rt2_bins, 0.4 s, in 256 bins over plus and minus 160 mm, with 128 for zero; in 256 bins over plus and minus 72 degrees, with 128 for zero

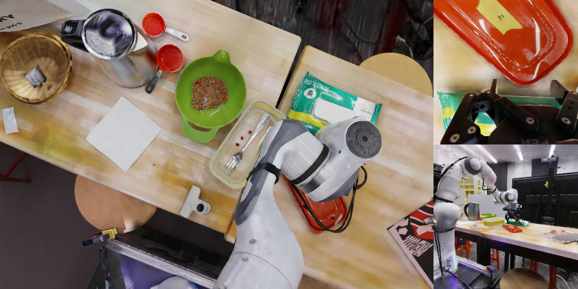R 578 -199 16, 0 1 -100, 1 100 1, 88. Camera 456 36 991, 4 1 -100, 34 -94 0

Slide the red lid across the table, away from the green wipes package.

0 128 128 128 128 128 128 0
